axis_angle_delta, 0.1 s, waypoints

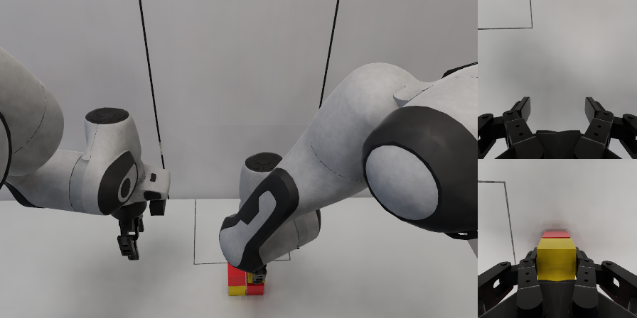R 403 -41 78, 0 0 -100, -100 0 0, 37. L 418 224 171, 0 0 -100, -100 0 0, 66. Camera -151 36 882, 76 -4 -65, -4 -100 2

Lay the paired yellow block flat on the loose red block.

right position: 0.0 0.2 -1.3; rotation: 0.36 -0.03 -0.93 0.6; gripper: 6.6
left position: 0.1 0.0 0.0; rotation: -0.64 0.10 0.76 0.5; gripper: 6.6
